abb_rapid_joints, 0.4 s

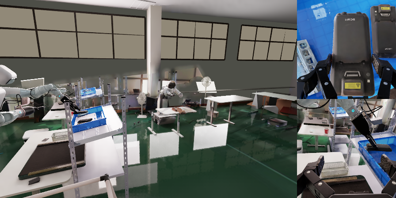R joints 64 -33 -22 73 -38 -80 5, 397 -62 570, 23 97 -11, 97 -21 13, 98. L joints -102 50 53 -69 118 68 -95, 684 263 404, 69 -17 -71, -30 -95 -6, 70. Camera 898 -1632 938, 32 92 -21, 95 -33 0
T_ROB_R: MoveAbsJ [64.0,-33.2,-22.4,73.1,-37.8,-80.0,5.4], vmax, fine, tool0;
T_ROB_R: g_MoveTo 97.8;
T_ROB_L: MoveAbsJ [-102.1,50.4,53.0,-69.2,117.7,67.6,-94.7], vmax, fine, tool0;
T_ROB_L: g_MoveTo 70.3;

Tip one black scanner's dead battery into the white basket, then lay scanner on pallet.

T_ROB_L: MoveAbsJ [-107.1,42.6,48.0,-53.4,92.9,78.3,-52.2], vmax, fine, tool0;
T_ROB_L: g_MoveTo 45.1;
